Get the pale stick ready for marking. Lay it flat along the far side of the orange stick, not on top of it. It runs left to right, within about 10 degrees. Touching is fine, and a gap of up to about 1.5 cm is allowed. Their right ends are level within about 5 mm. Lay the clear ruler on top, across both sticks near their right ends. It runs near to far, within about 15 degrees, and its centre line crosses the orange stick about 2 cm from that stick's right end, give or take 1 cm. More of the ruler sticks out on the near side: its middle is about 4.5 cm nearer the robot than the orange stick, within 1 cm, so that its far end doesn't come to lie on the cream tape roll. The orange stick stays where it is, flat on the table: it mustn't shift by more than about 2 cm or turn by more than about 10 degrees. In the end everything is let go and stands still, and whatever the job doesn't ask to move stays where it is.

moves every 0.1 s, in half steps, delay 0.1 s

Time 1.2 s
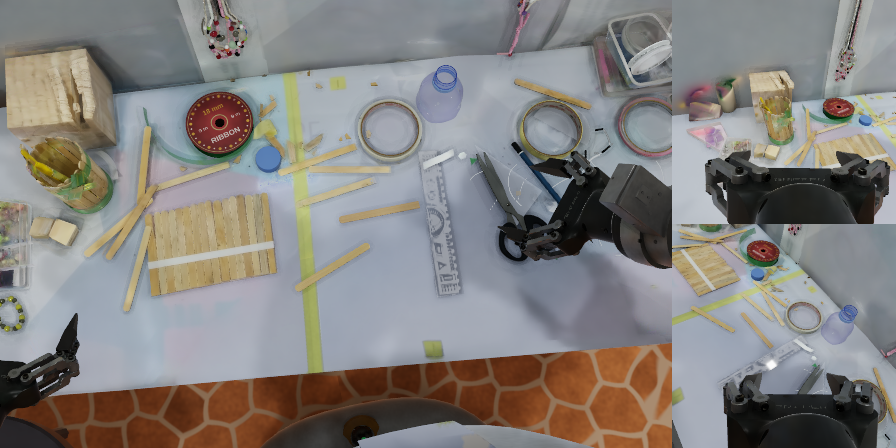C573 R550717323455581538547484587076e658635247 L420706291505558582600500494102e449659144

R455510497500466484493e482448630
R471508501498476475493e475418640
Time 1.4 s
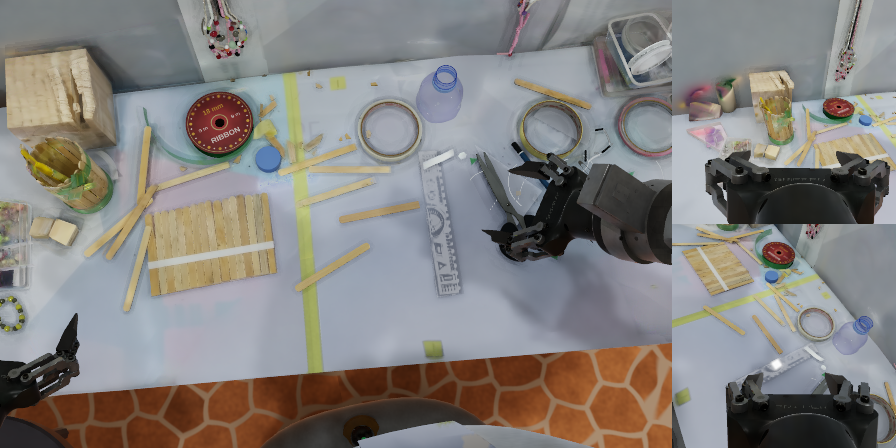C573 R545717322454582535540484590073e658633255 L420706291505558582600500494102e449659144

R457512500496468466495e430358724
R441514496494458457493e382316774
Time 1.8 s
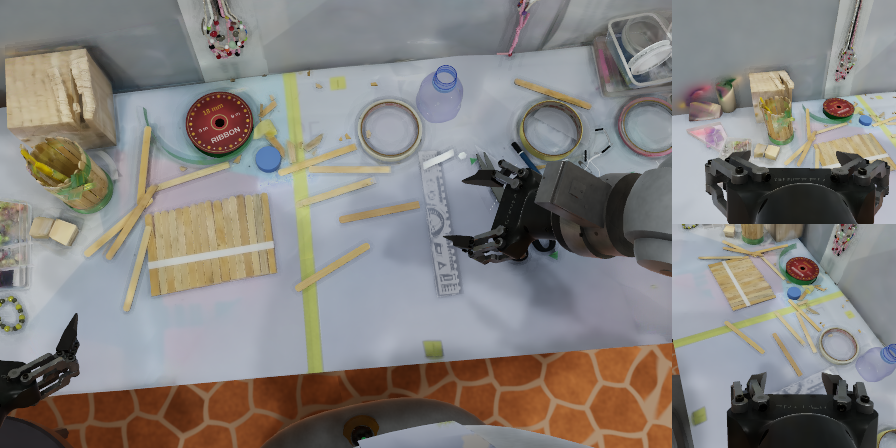C573 R531717318448581526532490594065e653634271 L420706291505558582600500494102e449659144

R480542505506428417493e236206805
R512556526515428407489e202194768
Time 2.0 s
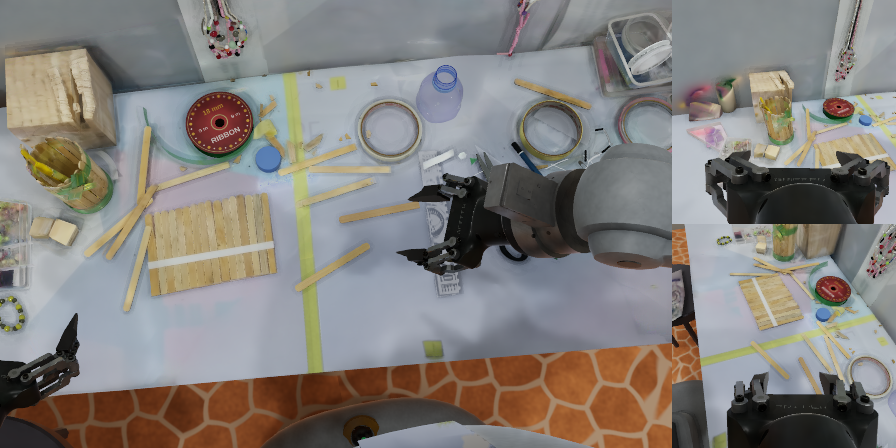C573 R516716312444582515518494598060e644630289 L420706291505558582600500494102e449659144

R535564550521432406492e185210706
R531560565525438418490e195270632
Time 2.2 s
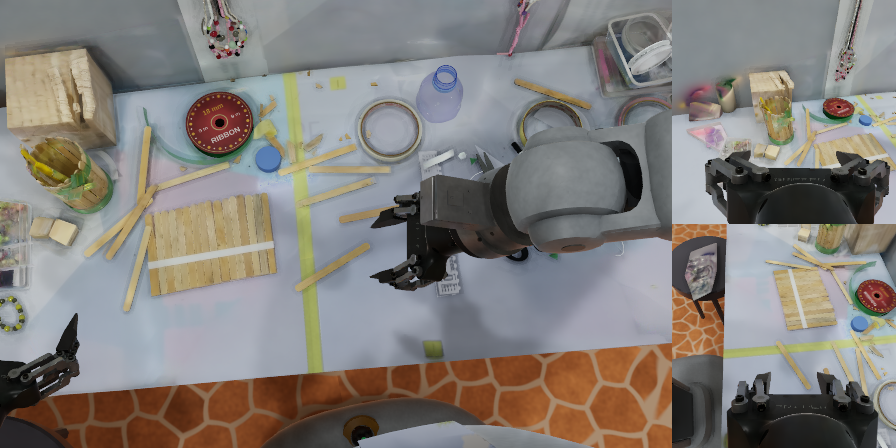C573 R511721307457590504496494600054e625615309 L420706291505558582600500494102e449659144

R494548556516448442493e239364565
R457546524504460466490
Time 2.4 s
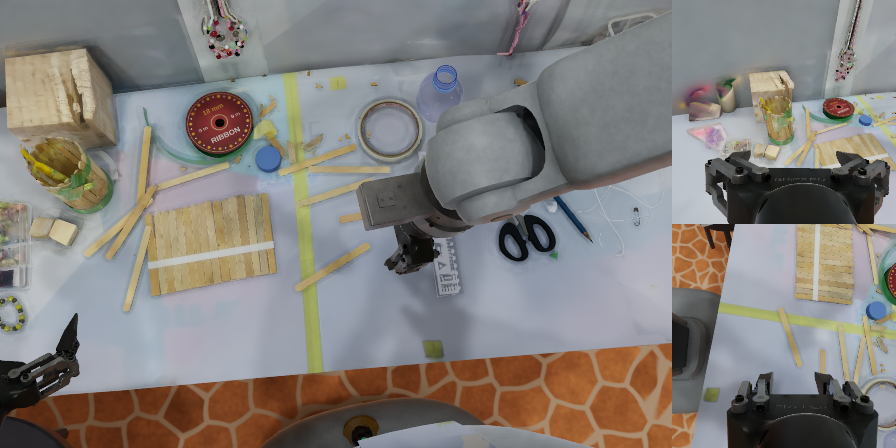C573 R513727312481598504473491596048e597596322 L420706291505558582600500494102e449659144

R450552502498464475492
R455552499497470481491e361506502
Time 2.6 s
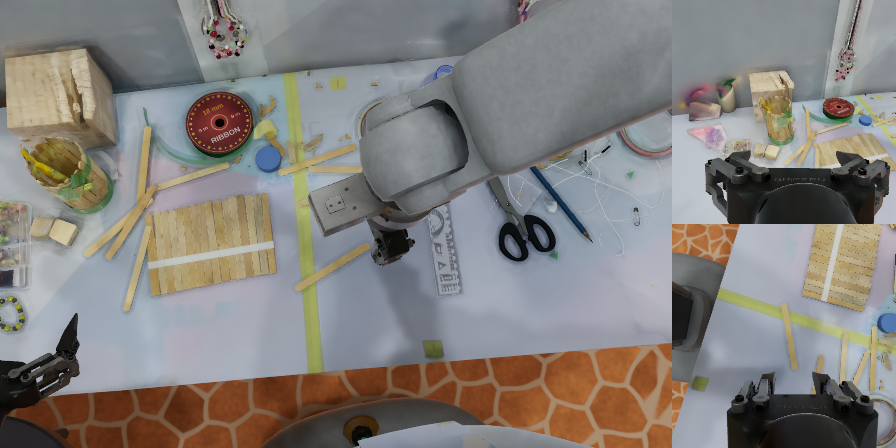C573 R509731313492600502459495591043e578592324 L420706291505558582600500494102e449659144

R463552499498476485494e384514496
R474550504500488492493
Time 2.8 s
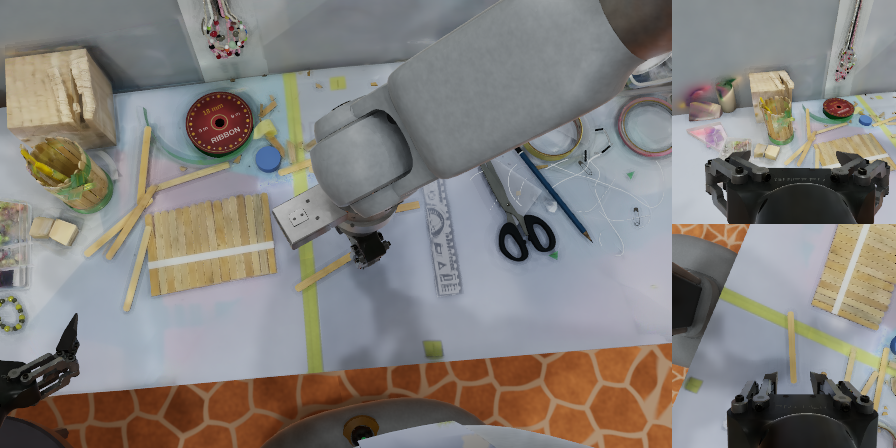C573 R504736312498600500449499586038e565593325 L420706291505558582600500494102e449659144

R478548499500496498495
R488536499500500500495
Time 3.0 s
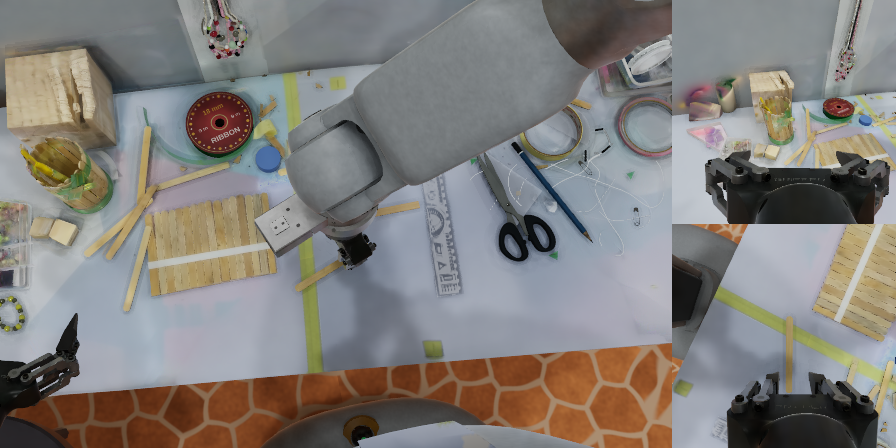C573 R502741312500600500447500585034e558596325 L420706291505558582600500494102e449659144

R490524500
R496512501
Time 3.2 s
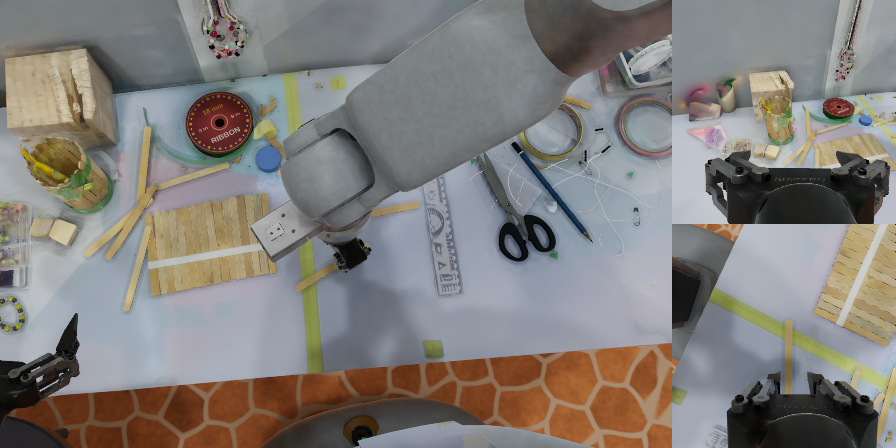C573 R501744312501600500447500585032e557599325 L420706291505558582600500494102e449659144

R498504500
hold
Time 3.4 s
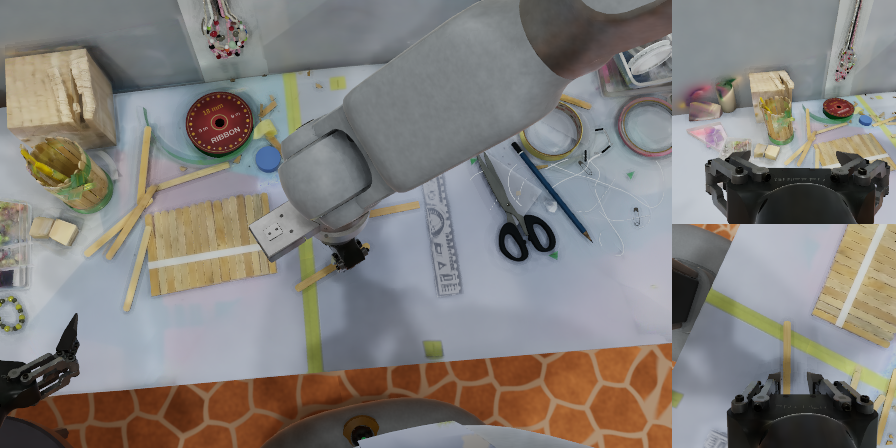C573 R501745312500600500447500585031e556600325 L420706291505558582600500494102e449659144

hold
R501504496
R502508492
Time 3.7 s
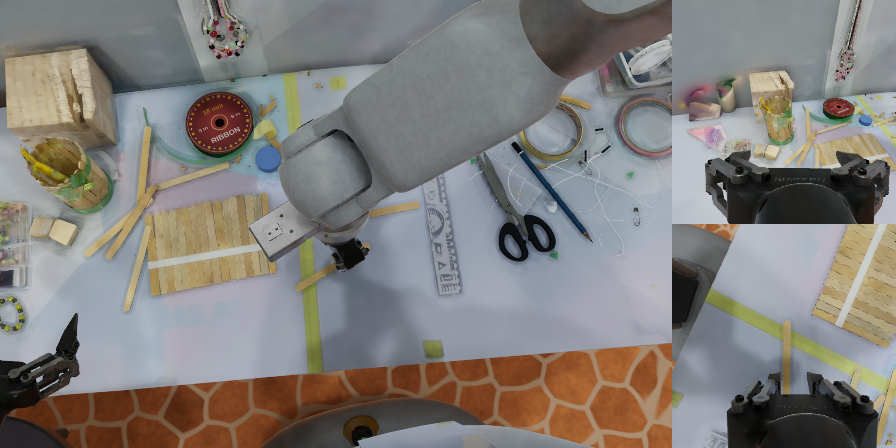C573 R500745312500600500447500585031e556600325 L420706291505558582600500494102e449659144

R503510488
R503510488
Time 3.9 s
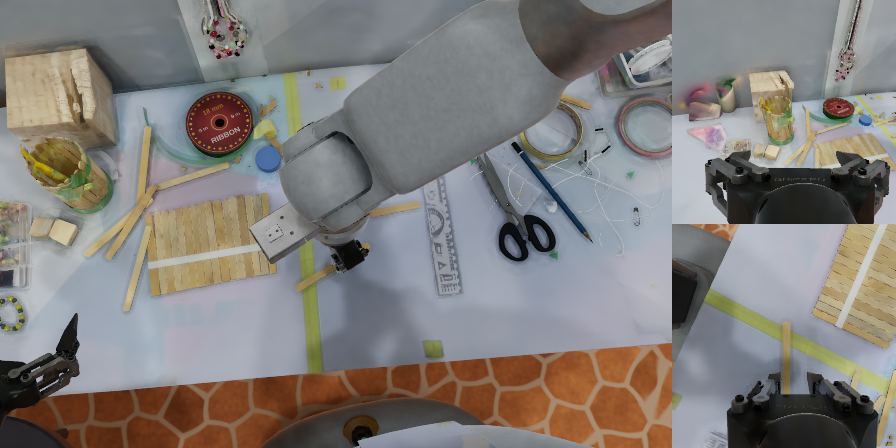C573 R500746312500600500447500585031e556600325 L420706291505558582600500494102e449659144

R504512491
R504512493
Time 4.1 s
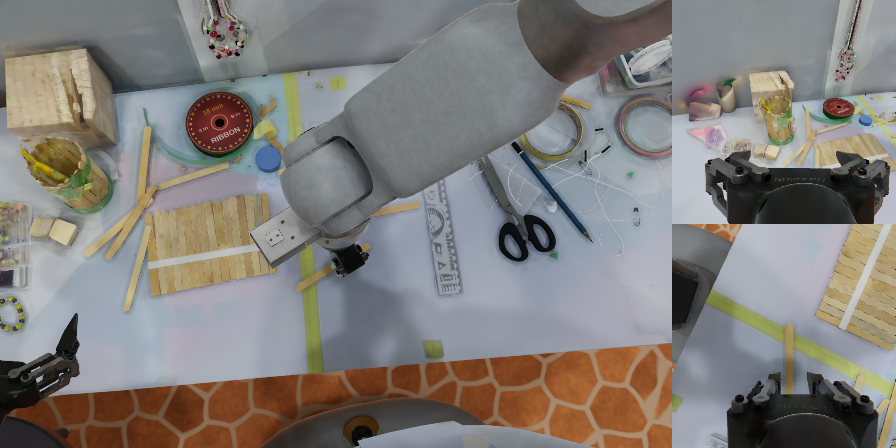C573 R500747311500600500447500585031e556601325 L420706291505558582600500494102e449659144

R503512495
R500512498
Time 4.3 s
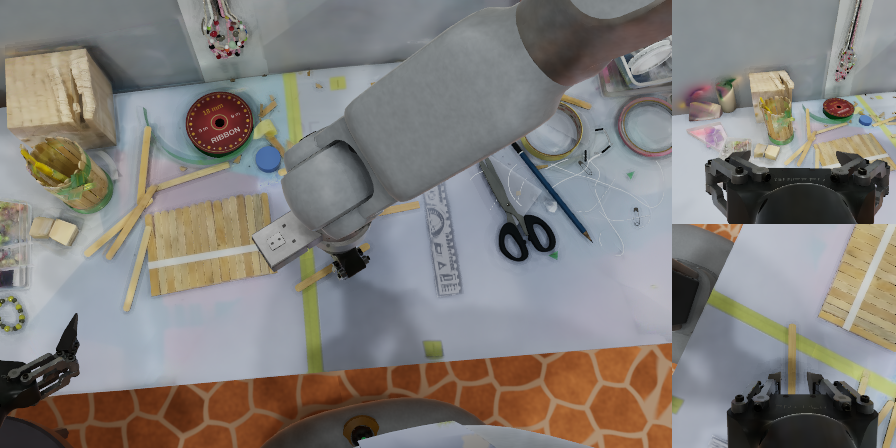C573 R501748310500600500447500585031e556602326 L420706291505558582600500494102e449659144

R502512500
R502510500
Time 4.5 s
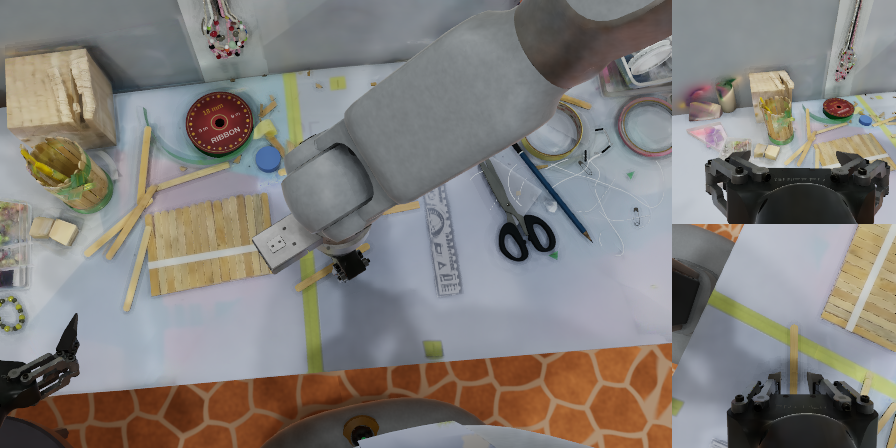C573 R501749310500600500447500585031e556603326 L420706291505558582600500494102e449659144

R502510500
R500512502
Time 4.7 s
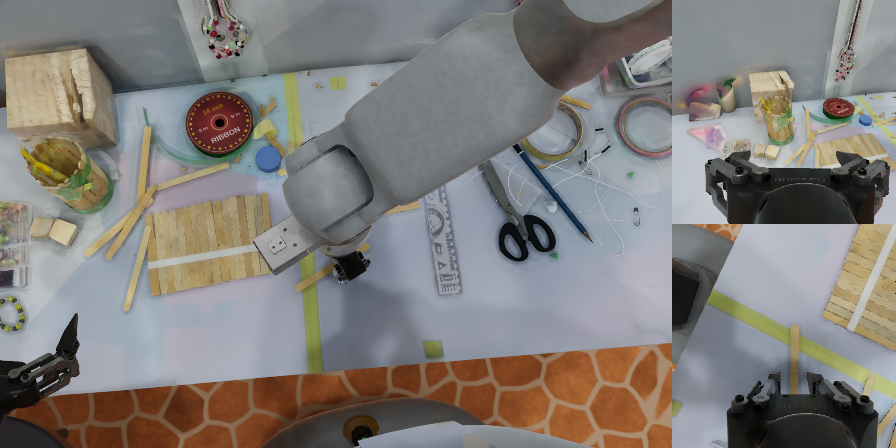C573 R501750310500600500447500585031e556604326 L420706291505558582600500494102e449659144

R500512502
R500500500
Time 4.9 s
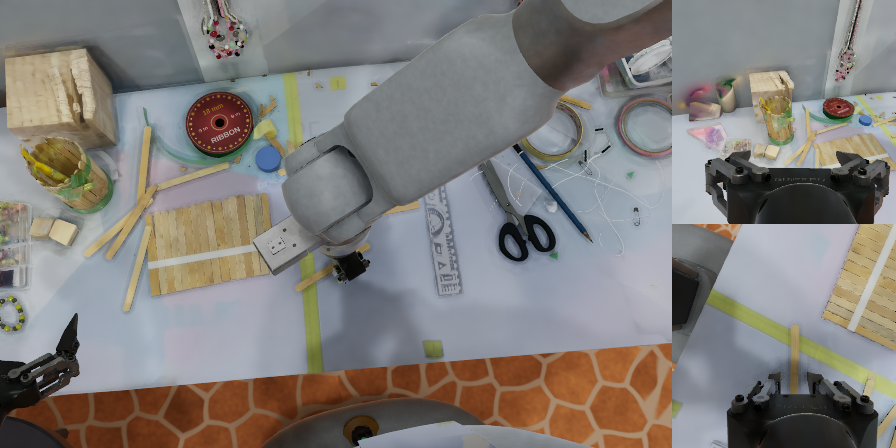C573 R501750310500600499447501585031e556604326 L420706291505558582600500494102e449659144

hold
hold
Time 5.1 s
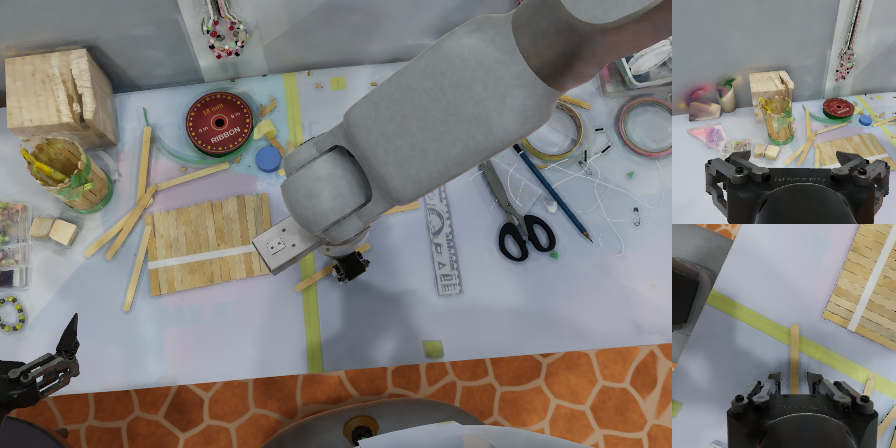C573 R501750310501600500447501585031e556605326 L420706291505558582600500494102e449659144

R500498500
R500496500
hold
R500500502500500500493
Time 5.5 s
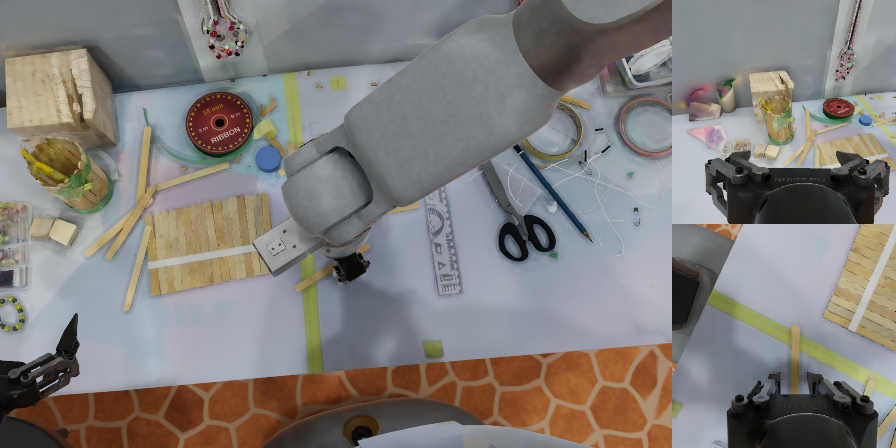C573 R501750310500600500447501585031e556605326 L420706291505558582600500494102e449659144

R500504502500500500493
R500504502500500500488
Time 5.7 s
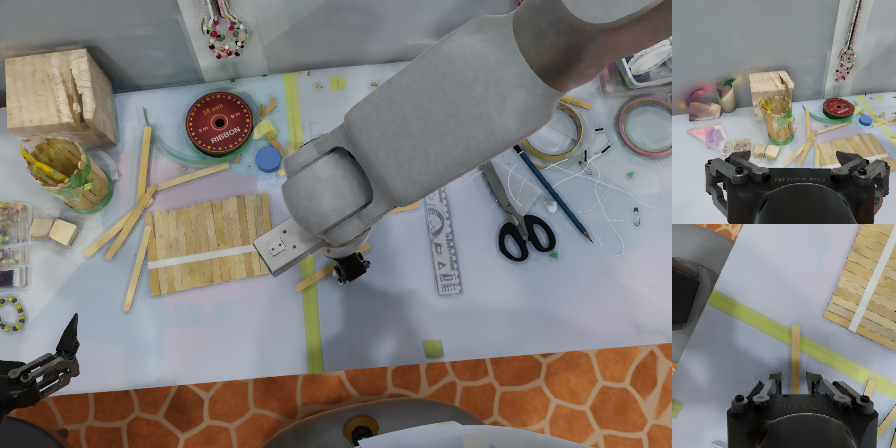C573 R501750310500600500447500585027e556605326 L420706291505558582600500494102e449659144

R500504500500500500491
R500502500500500500484
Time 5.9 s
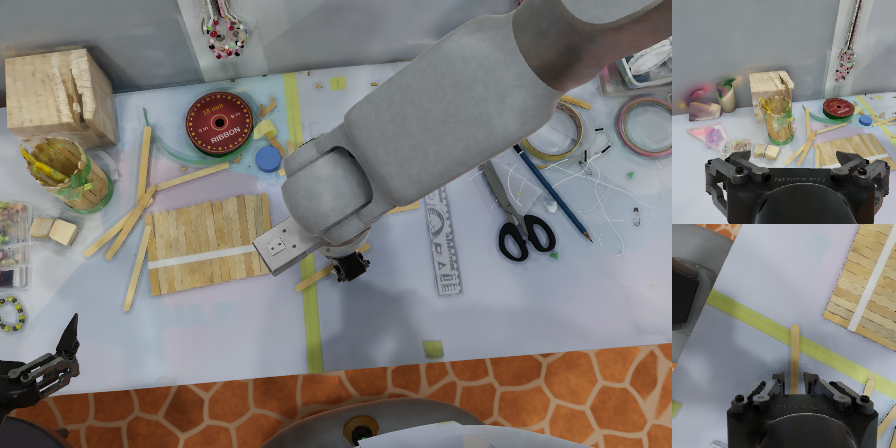C573 R501750310500600500447501585021e556605326 L420706291505558582600500494102e449659144

R500502500500500500488
R502502500500500500493
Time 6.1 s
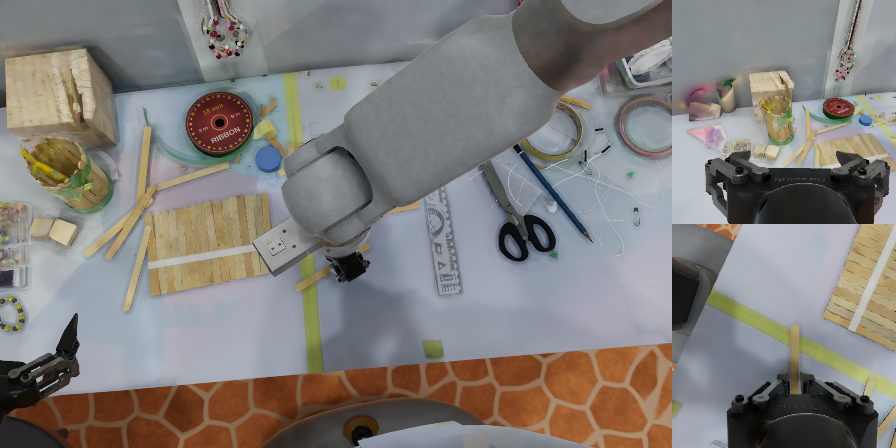C573 R501750310500600500447501585011e556605326 L420706291505558582600500494102e449659144

hold
hold
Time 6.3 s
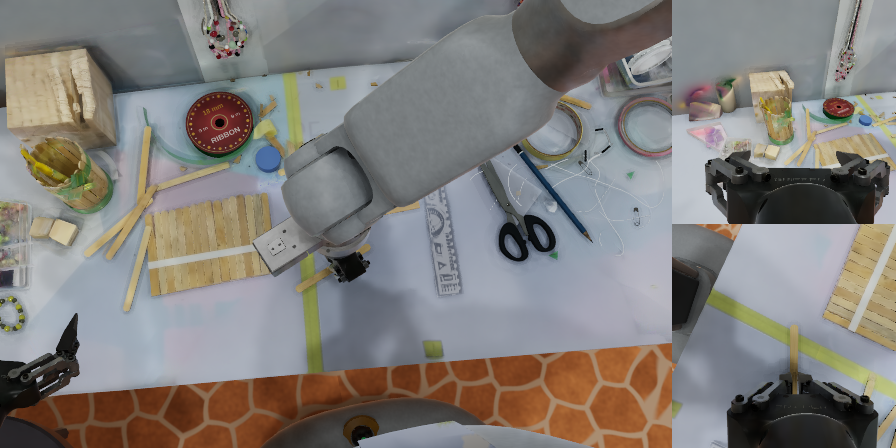C573 R501750310500600500447501585008e556605326 L420706291505558582600500494102e449659144

hold
R503484505
R506466510500502500500
R523462541500518500500
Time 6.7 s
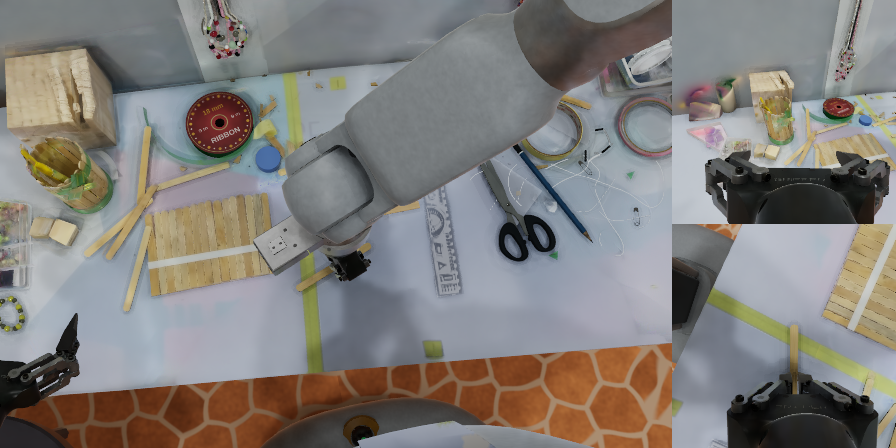C573 R502749311501600500447500585008e557604326 L420706291505558582600500494102e449659144

R539470567500532500500
R550484589500536500500
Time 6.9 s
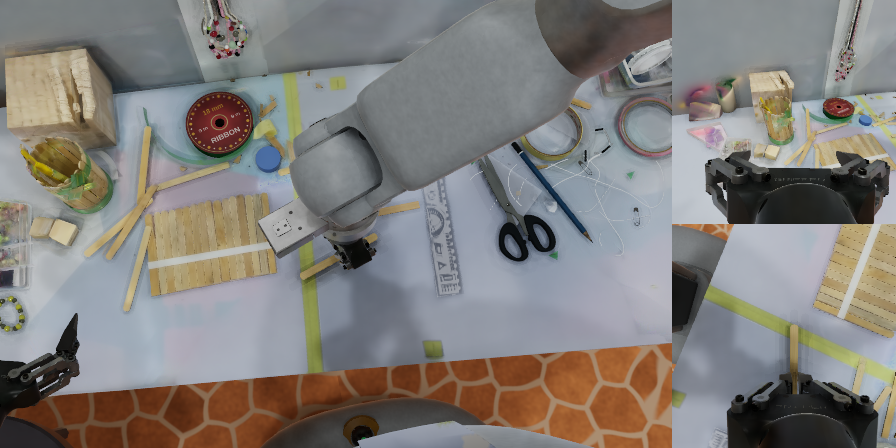C573 R504745315500600499453501588008e561601326 L420706291505558582600500494102e449659144

R553492594500538500500
R543504577500532500500
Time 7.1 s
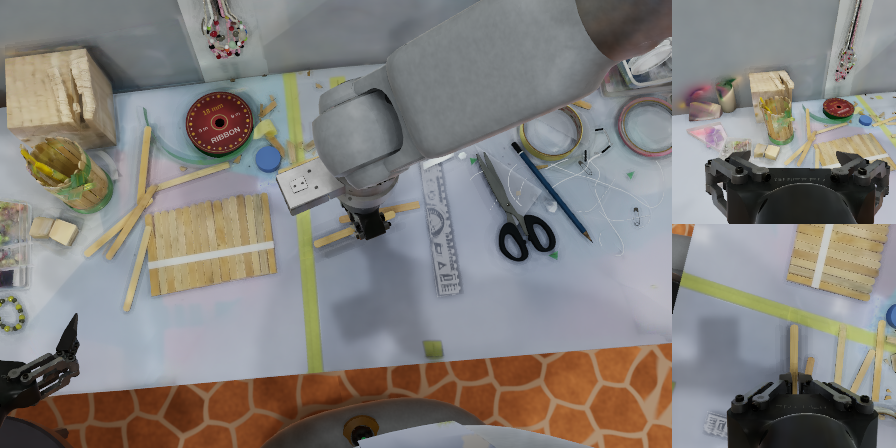C573 R509744323500600499465501594008e567600327 L420706291505558582600500494102e449659144

R532512560500524500500e512498501
R517518529500514500500e490498500
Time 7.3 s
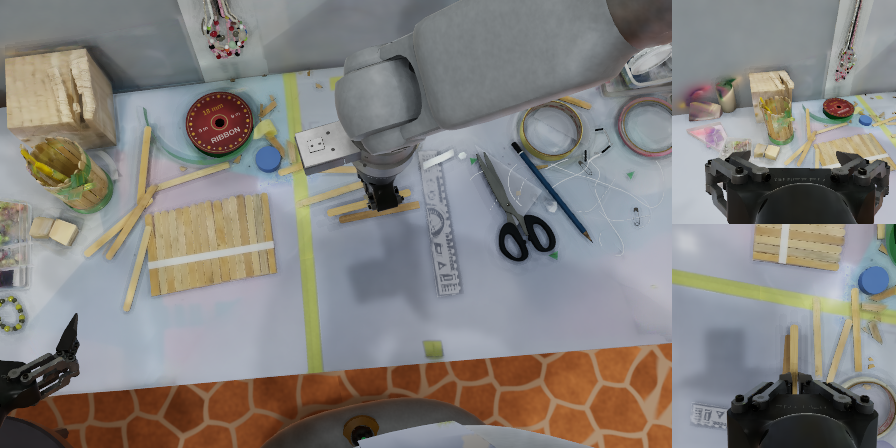C573 R513745331500600499475501597008e571600327 L420706291505558582600500494102e449659144

R510518517
R499508504
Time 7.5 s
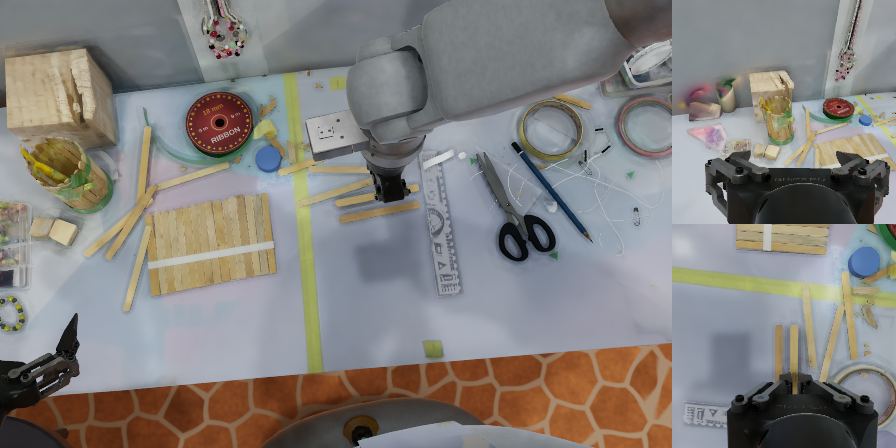C573 R515747333500600499479501598008e571600327 L420706291505558582600500494102e449659144

hold
hold
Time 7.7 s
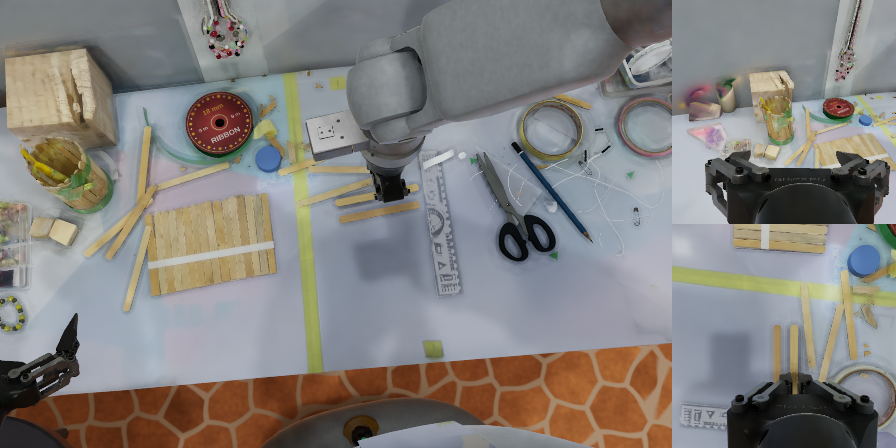C573 R515748334500600499479501598008e570601327 L420706291505558582600500494102e449659144

hold
R497502495
R496504493
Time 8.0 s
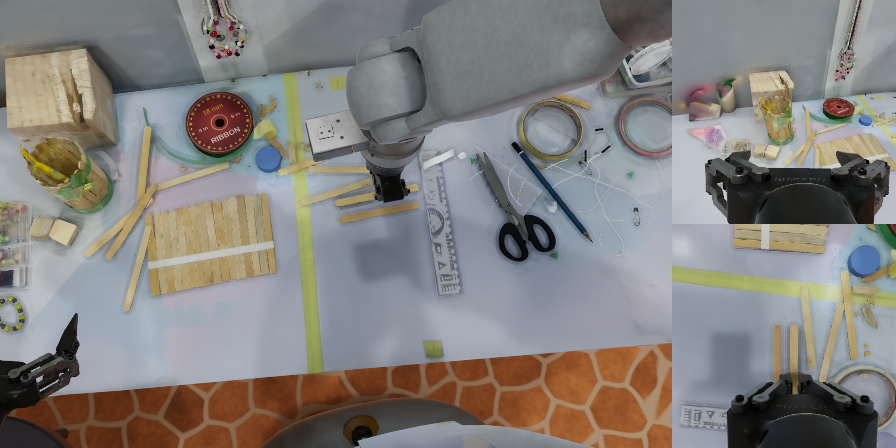C573 R515748334500600500479501598008e570601327 L420706291505558582600500494102e449659144

R498506491
R498506493e482494498
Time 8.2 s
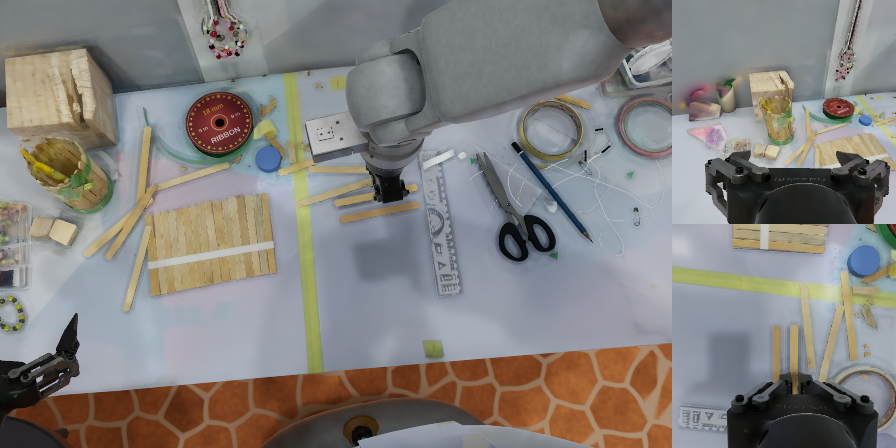C573 R515748334500600500479500598008e570601327 L420706291505558582600500494102e449659144

R499506496e480492497
R501504502
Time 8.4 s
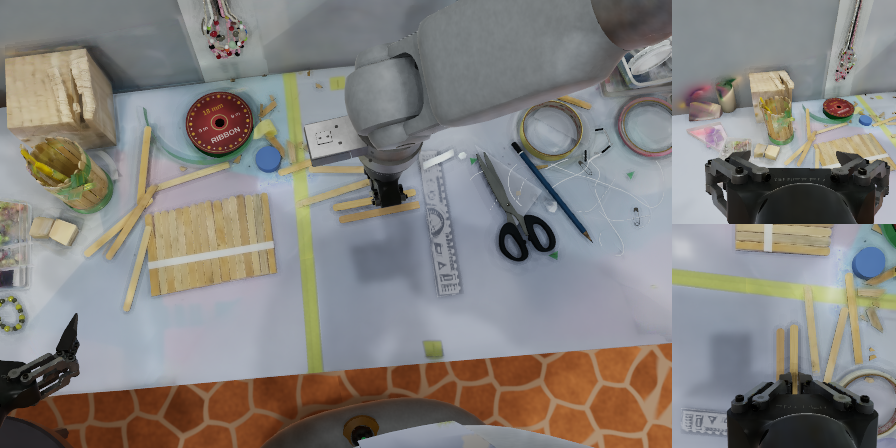C573 R515749332500600499479501598008e568601327 L420706291505558582600500494102e449659144

R501502504
hold
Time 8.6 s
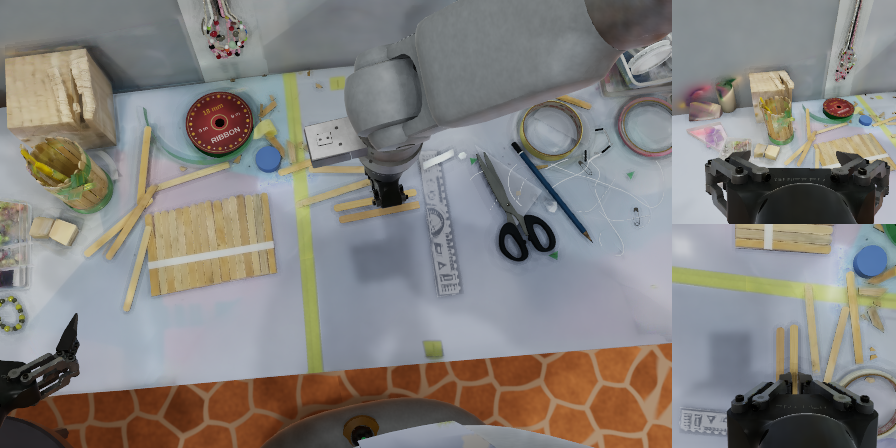C573 R515750333500600499479501598008e567601327 L420706291505558582600500494102e449659144

R500500500500502500510
R500500498500502500510
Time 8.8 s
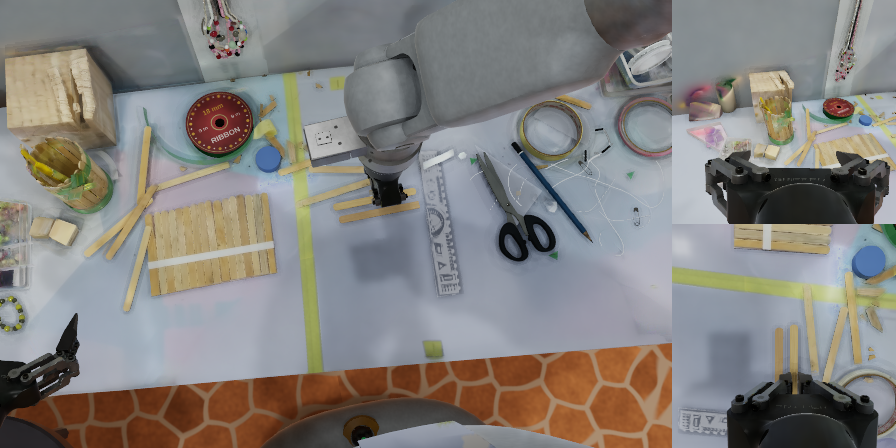C573 R515750333500600500479501598009e567601327 L420706291505558582600500494102e449659144

R502500499500500500508
hold
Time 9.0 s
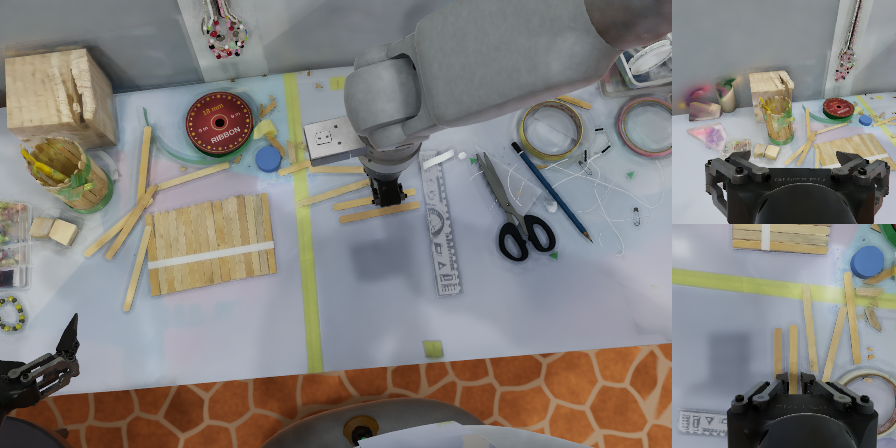C573 R515750333500600500480500598016e567601327 L420706291505558582600500494102e449659144

hold
hold
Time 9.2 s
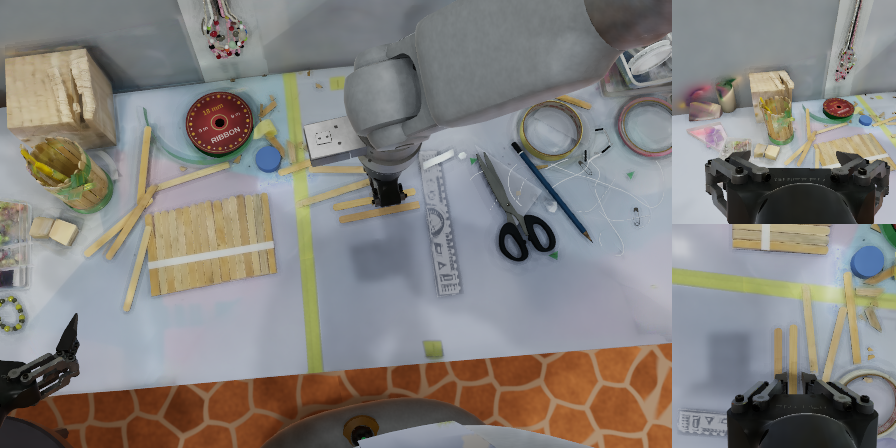C573 R515750333500600500480500598017e567601327 L420706291505558582600500494102e449659144

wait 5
R500488500
R500476500
R501470502500516500500
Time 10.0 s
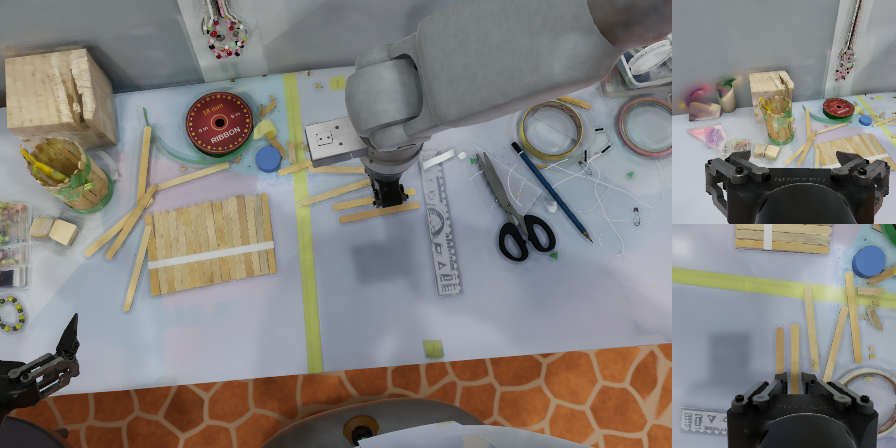C573 R515749333500600500479500598017e568600327 L420706291505558582600500494102e449659144

R502468500500530500500
R507470498500544500507
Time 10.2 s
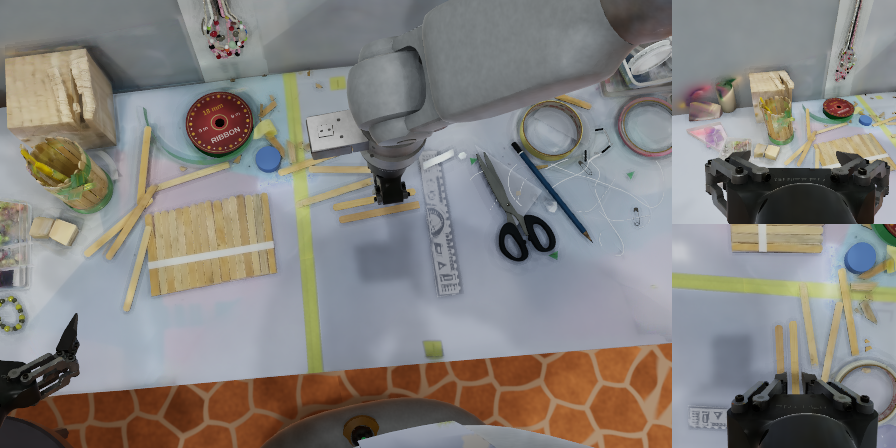C573 R516746333501600499488501599017e570598326 L420706291505558582600500494102e449659144

R512472493500556502507e530482495
R519478490500558502514e526478494
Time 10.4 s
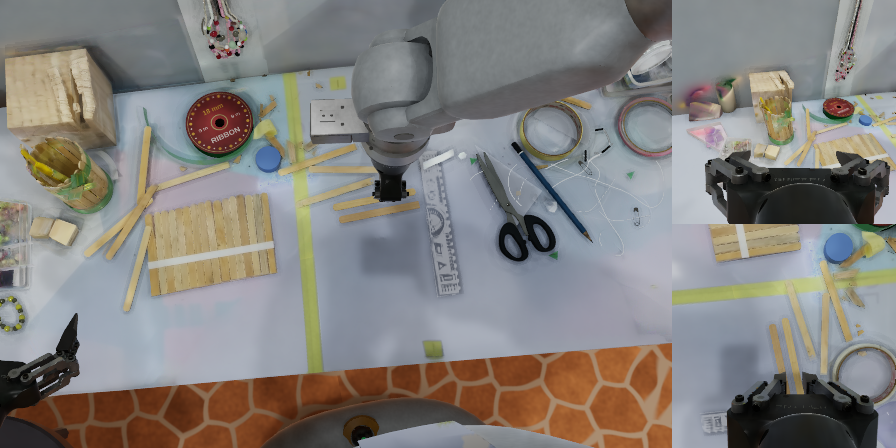C573 R517743332501600499507501600021e574598326 L420706291505558582600500494102e449659144

R529484493502556499510
R533492490500558500516
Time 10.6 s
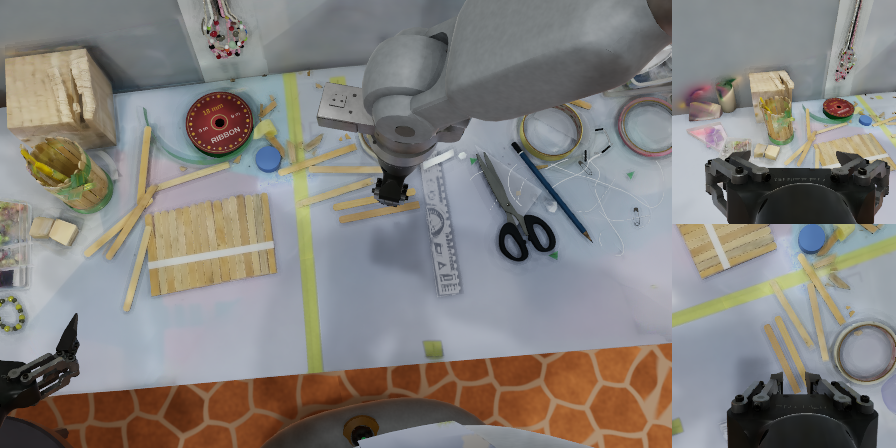C573 R520741331500600499528501596029e577596326 L420706291505558582600500494102e449659144

R528494486500558502511
R527494490500558500516e516482494
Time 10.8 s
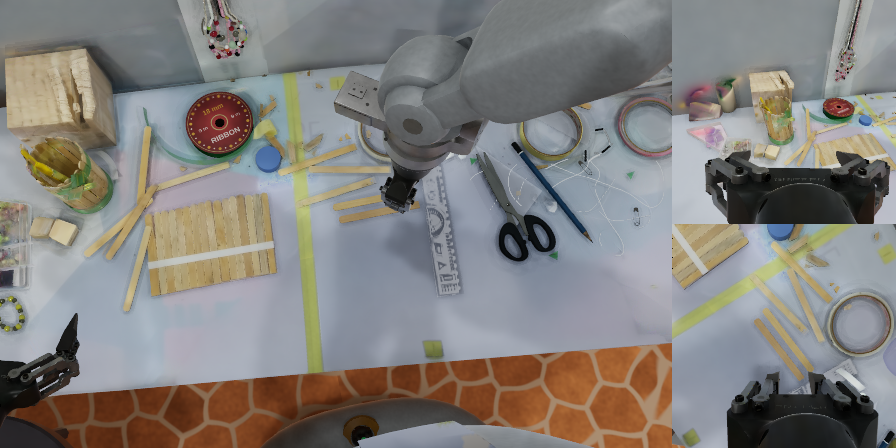C573 R523741330500600499549501587037e581595325 L420706291505558582600500494102e449659144

R530496489500556500511e516484494
R534500494502556499507
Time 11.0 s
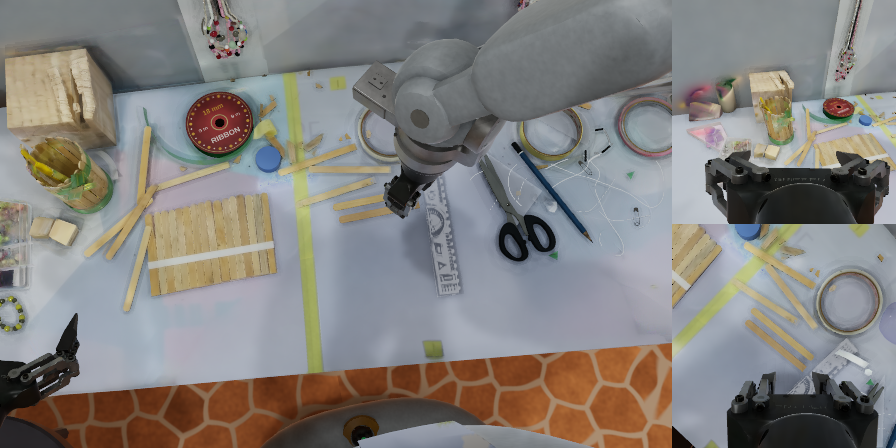C573 R525740329499600498567502575046e584594325 L420706291505558582600500494102e449659144

R534502488500558500500
R532506487500558500500
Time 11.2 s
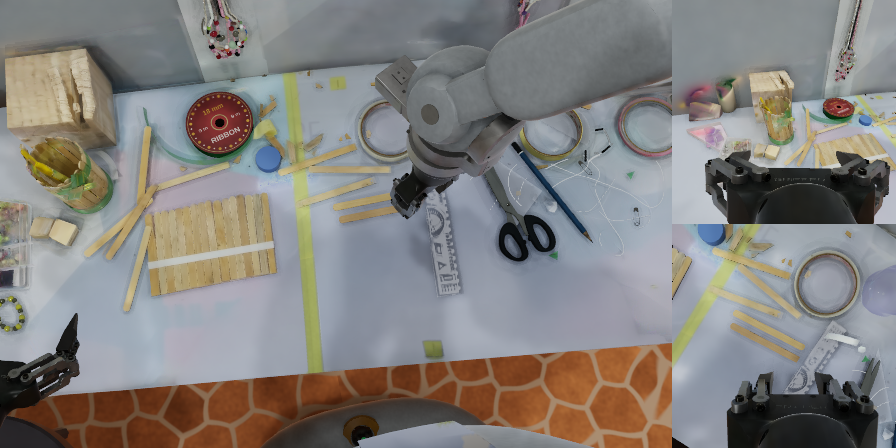C573 R529740328499600499581501559050e586594324 L420706291505558582600500494102e449659144

R532510489500558500500e578550495
R523516489500550500500e581568496
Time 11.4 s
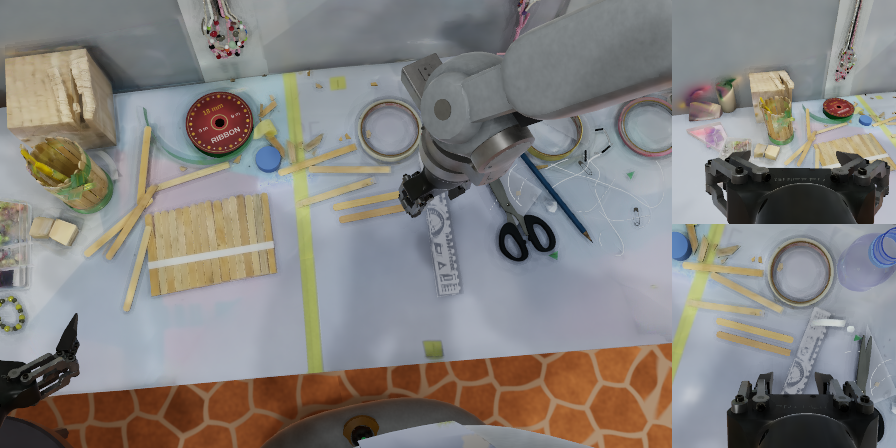C573 R533741328500600500592500540050e592596324 L420706291505558582600500494102e449659144

R510518486498546501500
R502516490498528501500
